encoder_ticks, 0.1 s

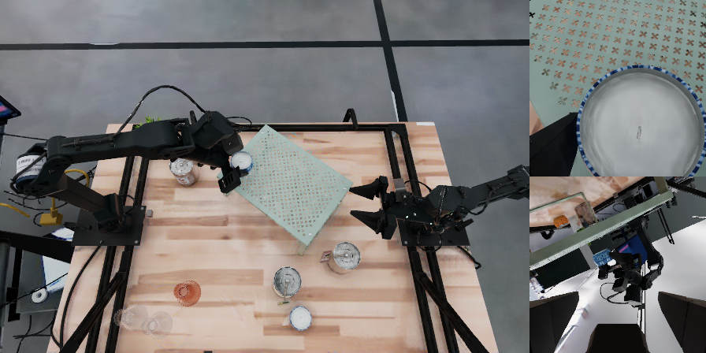R joints 17 11 4 4 27 27, 9 -213 216, 18 98 -5, -88 18 44, 80. L joints 17 83 70 -37 0 0, 119 80 215, 19 -59 -78, -95 -31 0, 62. Camera -255 10 934, 42 1 -91, 0 -100 0
2239,2168,2097,2091,2361,2352,80,2243,2995,2846,1628,2044,2050,62

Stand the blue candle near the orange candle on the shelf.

2239,2168,2097,2091,2361,2352,80,2265,3036,2879,1644,2050,2060,20
